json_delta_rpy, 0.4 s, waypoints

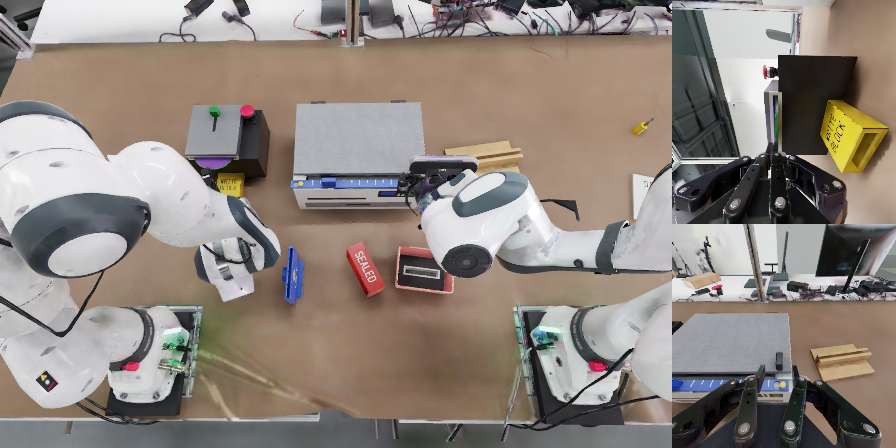R 359 -154 212, 76 -1 -65, -2 -100 0, 44. L 413 402 118, 94 33 1, 1 0 -100, 1. Camera -14 35 938, 32 2 -95, 0 -100 -2

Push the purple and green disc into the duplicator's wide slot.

{"right": {"position": {"x": -0.1, "y": -0.1, "z": 0.0}, "rotation": {"roll": 0.2, "pitch": 0.2, "yaw": 0.1}, "grip": 0.53}, "left": {"position": {"x": 29.0, "y": -2.3, "z": -2.9}, "rotation": {"roll": 0.6, "pitch": 0.2, "yaw": 0.0}}}
